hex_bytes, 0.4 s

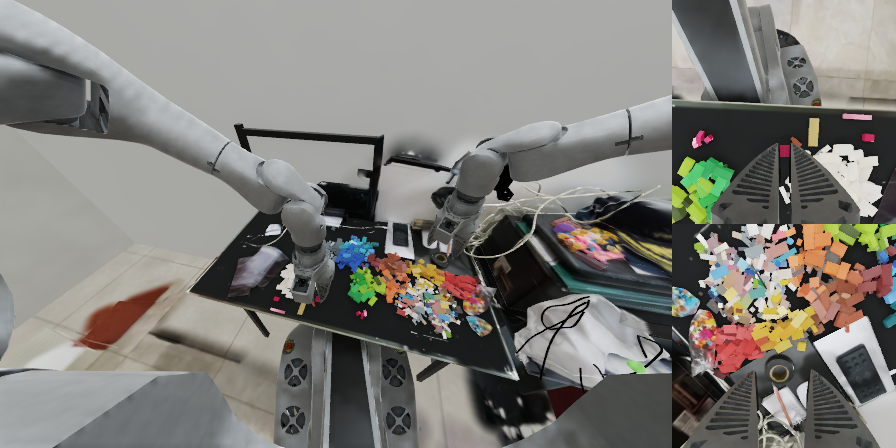R 352 488 417, 15 98 14, -69 0 72, 69. L -62 548 279, -1 100 -1, -98 0 18, 13. Base. Camera 597, -1 67 75, 100 1 0

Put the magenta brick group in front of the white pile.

80080080080080080067D86BAC780480C804853ED3800800800
